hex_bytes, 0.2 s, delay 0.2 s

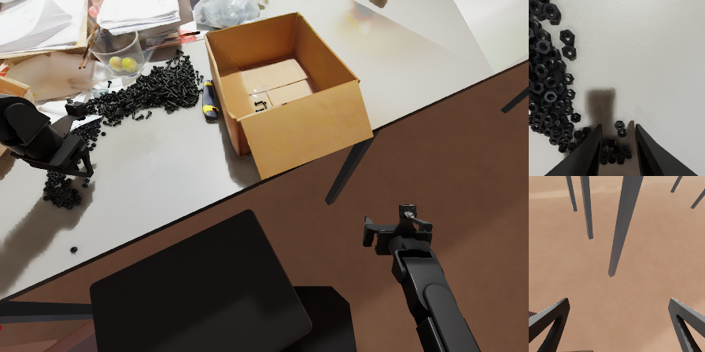R 316 590 203, 11 56 82, 99 -14 -4, 99. L -393 425 257, 0 100 1, 97 0 -23, 32. Base. Camera 455, -1 87 50, 100 1 0

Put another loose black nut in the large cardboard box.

80080080080080080001F7EC7DB83E8048047ECAE1800800800
